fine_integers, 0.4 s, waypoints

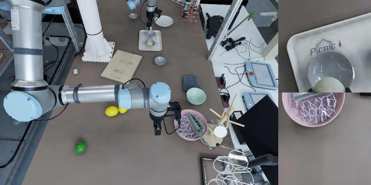R 489 -784 221, 4 2 -100, 7 -100 -2, 88. L 441 263 95, 0 0 -100, -24 -97 0, 52. Camera 413 -1129 1003, -3 57 -82, 100 6 1
48866,-78396,22117,-31203,-1069,-625,8755,44077,26257,9456,-31182,3749,7,5240

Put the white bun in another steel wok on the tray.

48870,-78392,22121,-31202,-1070,-626,8760,45474,25150,5299,-31195,3757,-9,5199
